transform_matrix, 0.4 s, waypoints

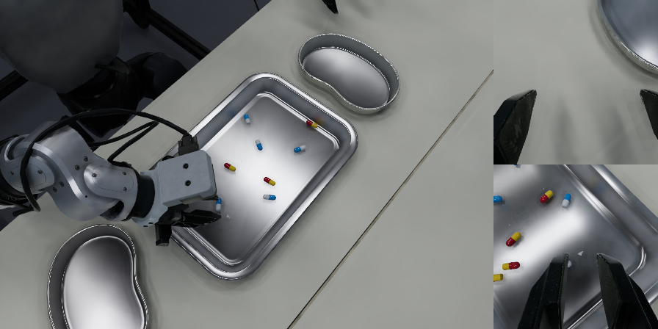R 328 -62 53, 44 55 -71, 76 -65 -3, 23. L 262 380 51, 75 -23 -62, -39 -91 -15, 82. Camera 483 -172 549, -29 33 -90, 77 64 -1
right matrix: 0.473 0.763 0.441 0.328 0.525 -0.646 0.554 -0.062 0.707 -0.031 -0.706 0.053; gripper: 0.023
left matrix: 0.529 -0.395 0.751 0.262 -0.356 -0.907 -0.226 0.380 0.770 -0.148 -0.620 0.051; gripper: 0.082

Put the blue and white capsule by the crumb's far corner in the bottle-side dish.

right matrix: 0.477 0.746 0.464 0.354 0.528 -0.666 0.528 -0.005 0.703 -0.007 -0.711 0.039; gripper: 0.022
